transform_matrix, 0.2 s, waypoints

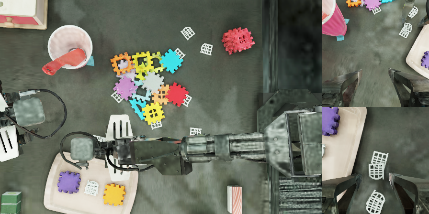R -49 28 24, -1 31 -95, 100 2 0, 46. L 20 204 105, 11 -37 -92, -95 -30 1, 51. Camera 13 3 840, 4 -13 -99, 0 -99 13
right matrix: -0.021 1.000 -0.010 -0.049 0.950 0.023 0.312 0.028 0.312 -0.003 -0.950 0.024; gripper: 0.046
left matrix: 0.282 -0.953 0.111 0.020 -0.879 -0.303 -0.367 0.204 0.384 0.006 -0.923 0.105; gripper: 0.051

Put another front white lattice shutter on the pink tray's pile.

right matrix: -0.020 1.000 -0.009 -0.049 0.953 0.022 0.304 0.031 0.304 -0.002 -0.953 0.010
left matrix: 0.284 -0.952 0.112 0.020 -0.879 -0.305 -0.366 0.204 0.383 0.006 -0.924 0.105
